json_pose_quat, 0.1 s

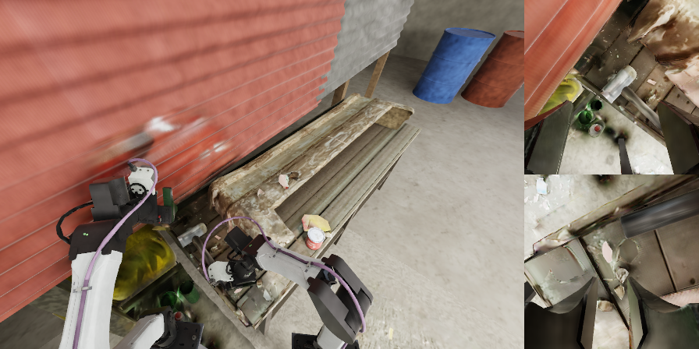R 163 40 69, -20 43 -88, 90 44 1, 31. L 278 291 323, 85 -1 -53, -2 -100 0, 87. Camera -86 -47 869, 70 5 -71, 8 -100 1
{"right": {"position": [0.163, 0.040, 0.069], "rotation": [0.206, -0.512, -0.823, -0.133], "gripper": 0.031}, "left": {"position": [0.278, 0.291, 0.323], "rotation": [0.004, 0.875, -0.007, 0.484], "gripper": 0.087}}

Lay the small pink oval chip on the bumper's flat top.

{"right": {"position": [0.154, 0.039, 0.059], "rotation": [0.219, -0.501, -0.828, -0.124]}}
